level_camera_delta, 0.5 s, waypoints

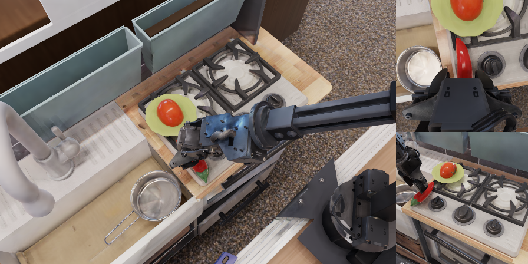R -2 496 204, -12 97 23, 86 -1 50, 37. Camera 550, 0 89 45, 100 -1 0

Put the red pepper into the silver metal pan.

R500535500500500499499
